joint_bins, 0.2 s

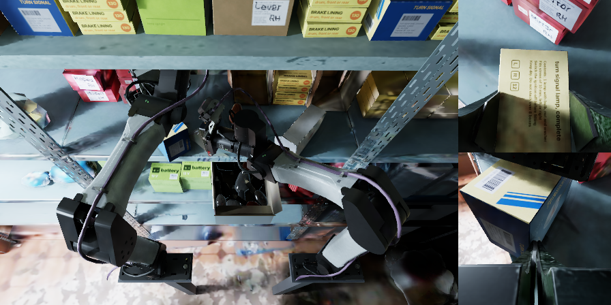R joints 45 92 60 26 -20 -2, 310 142 66, 41 90 -11, 91 -42 0, 0. L joints -17 84 83 -45 -45 -35, 376 247 100, 68 53 -51, 61 -79 0, 72. Camera -119 41 679, 52 -1 -85, 0 -100 1

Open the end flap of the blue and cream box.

129 122 122 128 129 127 0 128 128 128 128 128 128 94
